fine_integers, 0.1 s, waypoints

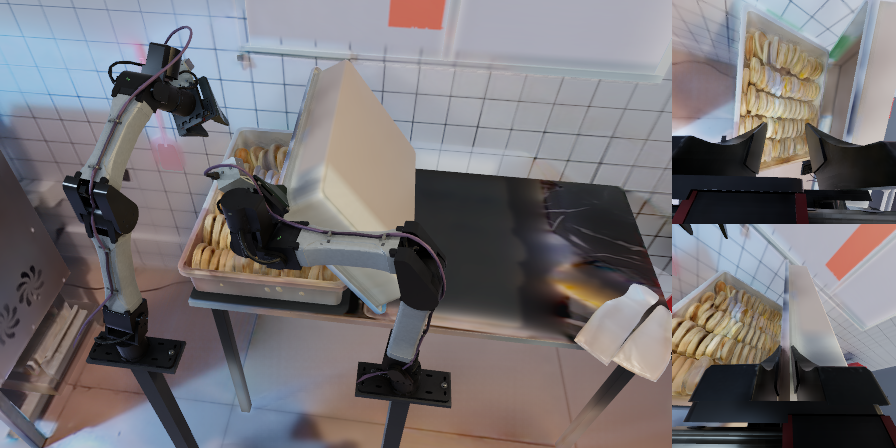R 225 -5 342, 100 2 -2, 3 -81 59, 14. L 424 192 346, 68 -30 -67, 11 -86 50, 60. Camera -557 -222 1081, 69 8 -72, 13 -99 1
22506,-454,34248,18800,6326,18534,1419,42384,19162,34601,24929,4075,9470,6010

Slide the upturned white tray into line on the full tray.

22442,221,34161,18481,6372,18297,0,45703,13480,37125,23238,4478,9987,5148
